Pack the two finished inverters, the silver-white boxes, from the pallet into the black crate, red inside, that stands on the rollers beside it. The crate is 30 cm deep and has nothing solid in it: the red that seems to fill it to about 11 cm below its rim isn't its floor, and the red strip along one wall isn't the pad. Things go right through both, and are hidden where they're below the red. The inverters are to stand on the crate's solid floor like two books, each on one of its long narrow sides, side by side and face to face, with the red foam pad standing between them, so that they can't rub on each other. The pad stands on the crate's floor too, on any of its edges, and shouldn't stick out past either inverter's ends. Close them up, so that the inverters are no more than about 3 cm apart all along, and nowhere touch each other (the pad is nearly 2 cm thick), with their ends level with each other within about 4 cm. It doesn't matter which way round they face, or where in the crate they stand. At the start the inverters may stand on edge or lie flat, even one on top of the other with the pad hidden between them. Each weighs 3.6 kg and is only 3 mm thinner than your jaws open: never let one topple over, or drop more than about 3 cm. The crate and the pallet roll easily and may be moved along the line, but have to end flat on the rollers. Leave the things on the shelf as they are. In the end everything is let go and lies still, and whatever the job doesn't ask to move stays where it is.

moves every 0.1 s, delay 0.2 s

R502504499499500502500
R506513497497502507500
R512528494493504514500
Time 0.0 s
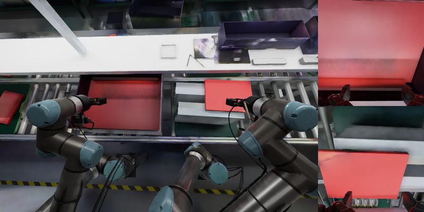C573 R589656304500588547400498503087 L409656308499588548400498501088

R518542491491507524500
R523552487490510534500
R527556483491514544500
R531552481495519552500
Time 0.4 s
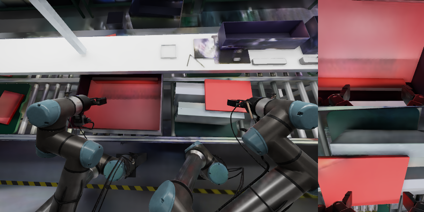C573 R592662303492590543401488506087 L409656308499588548400498501088

R535542482500524559500
R542528484507530562500
R551512487514535562500
R561498488519540560500
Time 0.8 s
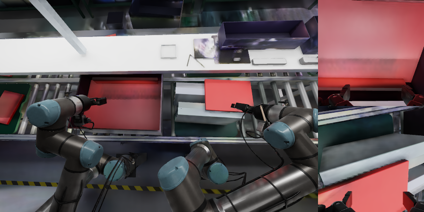C573 R600676298458580543419446523087 L409656308499588548400498501088

R571487487522543555500
R577481485523544548500
R578479482522542541500
R571481481519536532500
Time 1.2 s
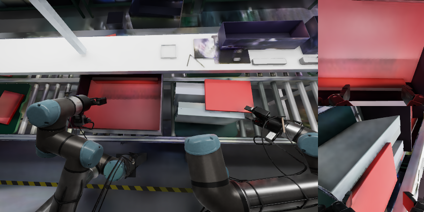C573 R612676295444551565459415532087 L409656308499588548400498501088

R556485484514528523500
R538490488509518515500
R523494492505511508500
R512497496503505504500
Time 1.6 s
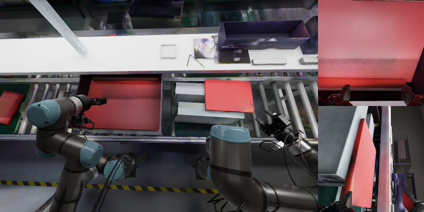C573 R628672291457524587494403524087 L409656308499588548400498501088

R506499498501503502500
R503499499
hold
hold
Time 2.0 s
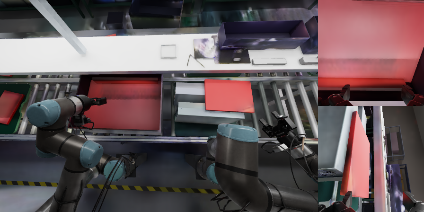C573 R632671290462519590501402521087 L409656308499588548400498501088

hold
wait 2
R498506501502499500491
R498512502504499500491
R497517503506499499491
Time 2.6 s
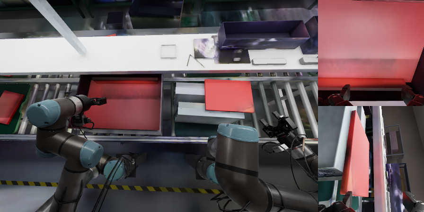C573 R633671289463519591502402521087 L409656308499588548400498501088

R497521503507500499490
R497522504507500499484
R497523504507500499488
R498521503506500500488
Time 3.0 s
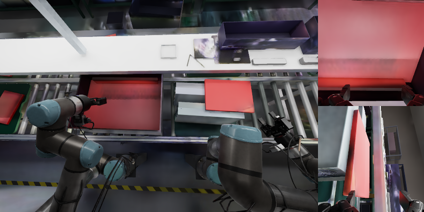C573 R632674290462515591501401517078 L409656308499588548400498501088

R497521503506500500476
R497522503507500500483
R497523503507500499488
R497521503507500499488
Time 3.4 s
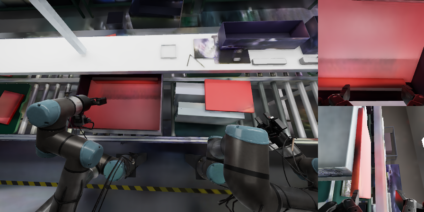C573 R632679291462510592501401512066 L409656308499588548400498501088

R497520505506500499486
R496519506506500499491
R496519507506500499491
R496516507505500500491
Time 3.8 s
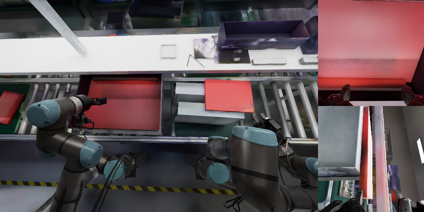C573 R631684292463505593501400506054 L409656308499588548400498501088

R496513508504500500493
R495510509503500500500
R495508510
R495507510
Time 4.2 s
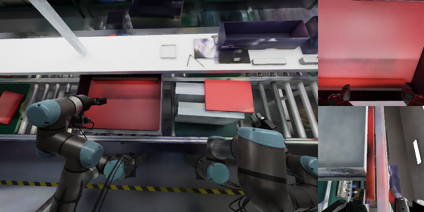C573 R630688293463501593500400502045 L409656308499588548400498501088

R496505510
R496504509
R496502509
R496502509
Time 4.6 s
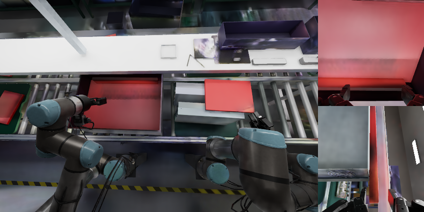C573 R629690296463500593500400501043 L409656308499588548400498501088

R497501508
R497501508
R497500507
R497500506
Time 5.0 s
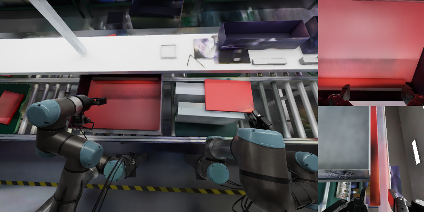C573 R628690298463500593501400501043 L409656308499588548400498501088

R497500505
R498500505
R498500504
R498500504
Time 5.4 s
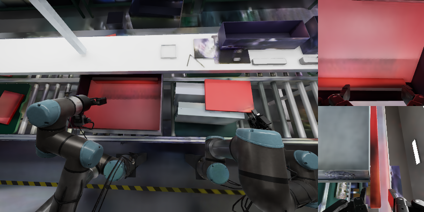C573 R627690299463500593501400501043 L409656308499588548400498501088

R498500504
R498500504
R498500504
R498500504
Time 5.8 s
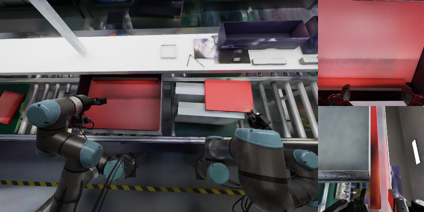C573 R627690300463500593501400501043 L409656308499588548400498501088

R498500504
R498500504
R498500504
R498500504
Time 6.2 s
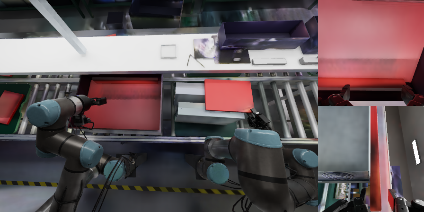C573 R627690301463500593501400501043 L409656308499588548400498501088

R498500503
R499501502
hold
hold
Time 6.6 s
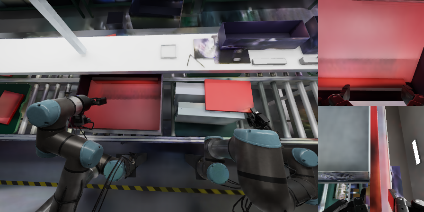C573 R626690302463500593500400501043 L409656308499588548400498501088

hold
R500500500501500500460
R500500500501500500460
R500500500501500500460
hold
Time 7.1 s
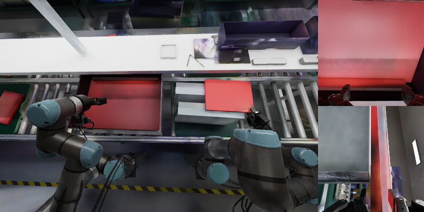C573 R626690302463500593500400500043 L409656308499588548400498501088

R500500500500500500467
R500500500500500500481
R500500500500500500486
R500500500500500500487
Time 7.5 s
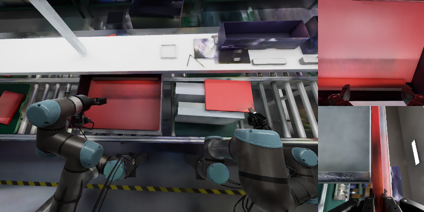C573 R626690302463500593500400500014 L409656308499588548400498501088

R500500500500500500487
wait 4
R500494500497500500490
R500488501494500500490
R500486501493500500490
R501483501491500500490
R501481501490500500490
R501479501489500500490
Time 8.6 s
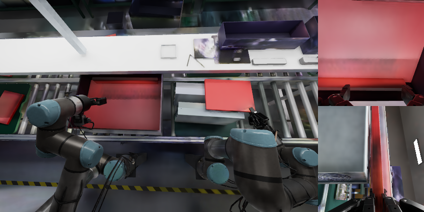C573 R626688302463503593501400503013 L409656308499588548400498501088

R501477501489500500490
R501476501488500500490
R501480501491500500490
R502480502491500500490
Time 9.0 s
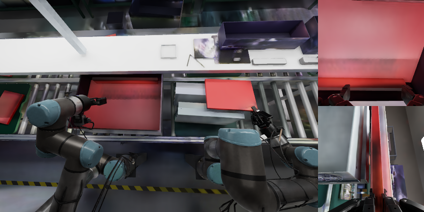C573 R626684302463511592501401512013 L409656308499588548400498501088

R502480502491500500490
R503479502490500501490
R503477502490500501490
R503476502490500501490
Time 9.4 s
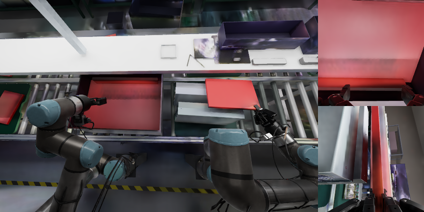C573 R627679303463518591502402520013 L409656308499588548400498501088

R503476502490500500490
R502481501492500500490
R503481501492500500490
R504481502491500500490
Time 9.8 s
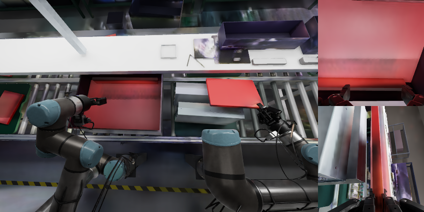C573 R628673303462525589503404528013 L409656308499588548400498501088

R505479502490500500490
R505478503490500500490
R505477503490500500490
R505476503490500500490
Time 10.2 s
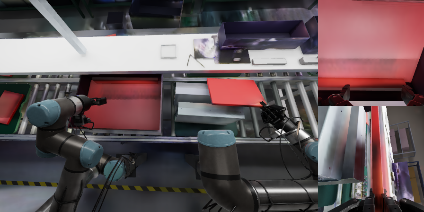C573 R628669304462531587503406535013 L409656308499588548400498501088

R504481502492500500490
R505481502491500500490
R506481503491500500490
R507480504490500500490
